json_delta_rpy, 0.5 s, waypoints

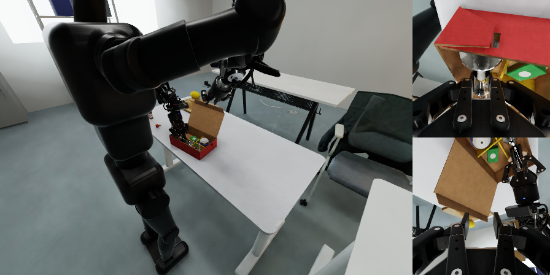R 381 -65 289, 24 65 -73, -89 44 10, 39. L 288 53 47, -8 -61 -79, 96 16 -22, 22. Camera -128 -590 602, 55 60 -58, 74 -67 1

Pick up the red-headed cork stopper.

{"right": {"position": {"x": -0.2, "y": 0.2, "z": -0.2}, "rotation": {"roll": 0.1, "pitch": 0.0, "yaw": 0.0}, "grip": 0.45}, "left": {"position": {"x": 0.6, "y": 0.2, "z": 0.4}, "rotation": {"roll": -0.1, "pitch": 0.0, "yaw": 0.2}, "grip": 0.44}}
